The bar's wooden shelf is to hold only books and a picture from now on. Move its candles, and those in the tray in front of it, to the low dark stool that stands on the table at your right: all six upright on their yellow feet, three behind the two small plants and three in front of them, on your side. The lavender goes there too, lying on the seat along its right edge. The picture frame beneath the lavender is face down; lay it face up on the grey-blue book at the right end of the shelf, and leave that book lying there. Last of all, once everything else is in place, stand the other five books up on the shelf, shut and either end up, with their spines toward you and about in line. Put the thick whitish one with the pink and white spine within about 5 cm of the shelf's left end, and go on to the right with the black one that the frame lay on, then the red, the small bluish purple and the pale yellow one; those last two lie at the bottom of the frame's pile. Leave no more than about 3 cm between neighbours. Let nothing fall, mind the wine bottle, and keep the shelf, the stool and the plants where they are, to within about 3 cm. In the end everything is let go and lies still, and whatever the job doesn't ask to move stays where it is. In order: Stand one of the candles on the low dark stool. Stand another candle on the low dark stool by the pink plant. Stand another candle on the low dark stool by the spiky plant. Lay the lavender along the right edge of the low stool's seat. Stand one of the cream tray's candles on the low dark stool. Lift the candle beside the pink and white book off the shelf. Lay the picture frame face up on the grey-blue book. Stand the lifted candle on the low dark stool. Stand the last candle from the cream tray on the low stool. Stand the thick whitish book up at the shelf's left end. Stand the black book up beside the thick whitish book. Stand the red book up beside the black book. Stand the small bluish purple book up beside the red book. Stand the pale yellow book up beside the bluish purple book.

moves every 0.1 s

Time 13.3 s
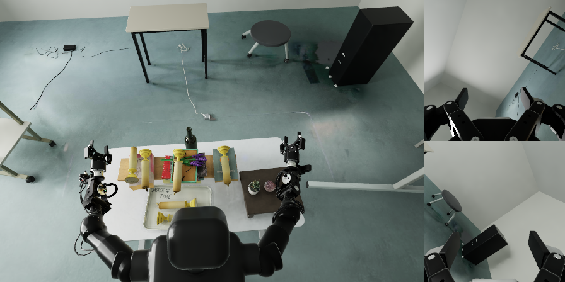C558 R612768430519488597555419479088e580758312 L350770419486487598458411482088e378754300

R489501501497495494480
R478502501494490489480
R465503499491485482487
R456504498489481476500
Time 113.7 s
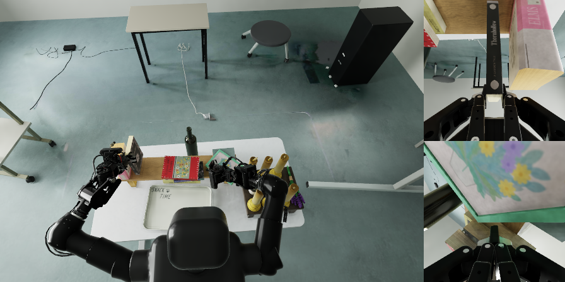C558 R493809390444569547510561422000e559717329 L395766395502567574600499497025e368723291

L498499501
L498499501
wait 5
L499507496
L498514492
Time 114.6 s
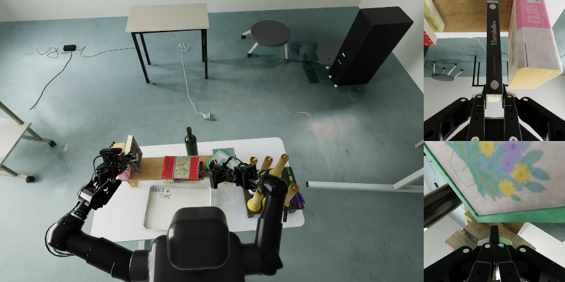C558 R493809390444569547510561422000e559717329 L395766395502566575600500498025e367723291

L498518490498499501490
L497516492
L499512495
L499511495e499494496
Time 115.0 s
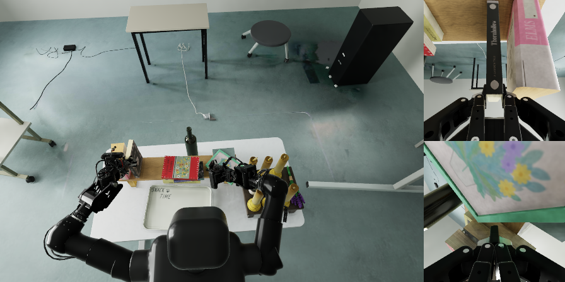C558 R493809390444569547510561422000e559717329 L394772392500567574600500499025e367724289

L499507497500500500514e500492497
L500499499500500500508
L500500499500500500506
L500503498
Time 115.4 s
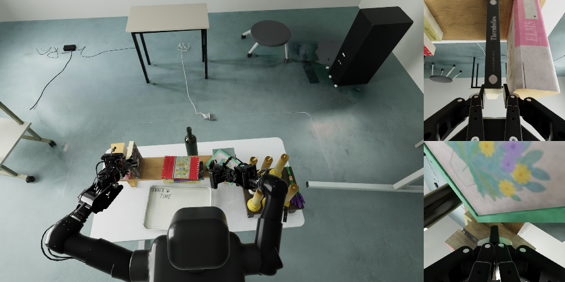C558 R493809390444569547510561422000e559717329 L394772393500566575600500499033e367722289

L500504497
L500505497
L500504498
L500503499
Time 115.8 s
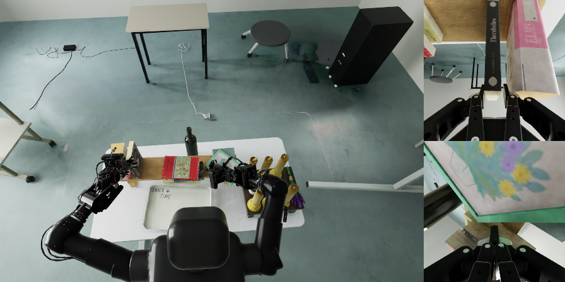C558 R493809390444569547510561422000e559717329 L394773392500567575600500499033e367722288

hold
hold
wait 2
L500492491
L499484483
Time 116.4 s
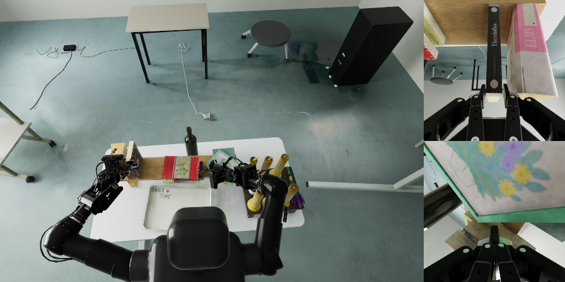C558 R493809390444569547510561422000e559717329 L395772389501568573600500499033e366721287

L497475480
L497473478502499502500
L501478477500499495506
L506484477498500487506
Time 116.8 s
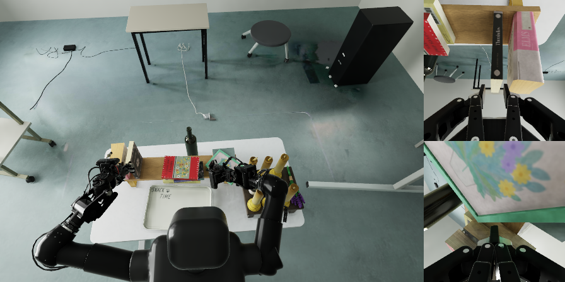C558 R493809390444569547510561422000e559717329 L397764380505568573600494499036e365717278

L508492482496501477500
L511498485495501469500
L509504488494500466500
L510509490494500466500
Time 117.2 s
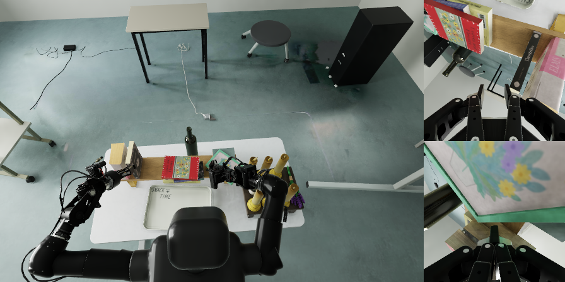C558 R493809390444569547510561422000e559717329 L405763374539562568586449497038e364715270

L510515495495500466500
L512520498496501466500
L515527503497501465500
L519531507498501465500
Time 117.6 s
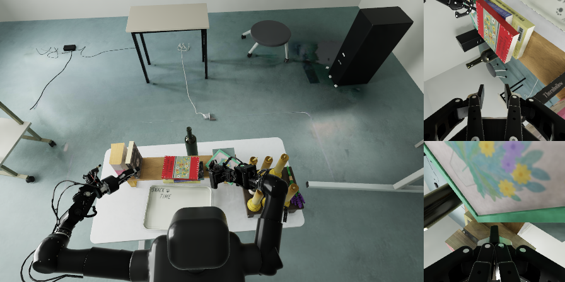C558 R493809390444569547510561422000e559717329 L411769374567536565550413496038e364721274

L522538507500500467500
L524540507502499467500
L523541503501499474500
L520537500501499481500
